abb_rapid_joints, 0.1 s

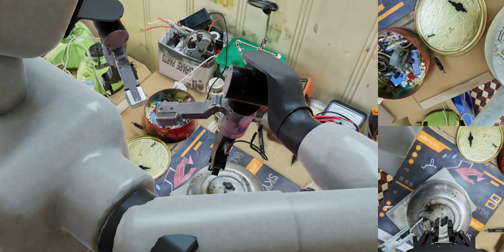R joints 81 46 -100 -111 11 31 66, 311 -102 216, -11 17 -98, 86 52 0, 14. L joints -50 50 74 -98 35 22 -79, 404 271 136, 13 16 -98, -90 44 -4, 54. Camera -109 -360 996, 48 37 -80, 61 -79 0
T_ROB_R: MoveAbsJ [80.6,46.5,-100.0,-110.8,11.4,30.8,65.8], vmax, fine, tool0;
T_ROB_R: g_MoveTo 14.2;
T_ROB_L: MoveAbsJ [-50.3,50.1,73.9,-97.7,35.1,22.0,-79.4], vmax, fine, tool0;
T_ROB_L: g_MoveTo 54.3;

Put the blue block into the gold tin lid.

T_ROB_R: MoveAbsJ [83.2,57.2,-100.8,-111.6,13.8,22.9,66.7], vmax, fine, tool0;
T_ROB_R: g_MoveTo 13.7;
T_ROB_L: MoveAbsJ [-57.4,39.2,77.7,-85.6,27.1,32.3,-79.6], vmax, fine, tool0;
T_ROB_L: g_MoveTo 43.6;
